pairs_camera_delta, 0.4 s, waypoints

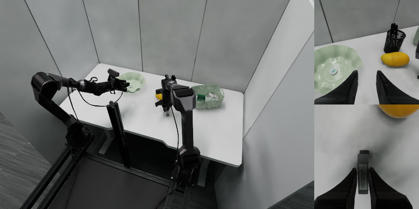R 56 30 1202, -1 67 75, 94 -25 23, 15. L -188 -131 1133, 60 -22 77, 76 47 -46, 26. Camera 945, 0 -68 -74

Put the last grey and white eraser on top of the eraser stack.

R: position x=+2 y=+4 z=-1 rotation rx=-0.6 ry=+0.1 rz=-0.1 grip=+35 | L: position x=+0 y=+0 z=+0 grip=+1
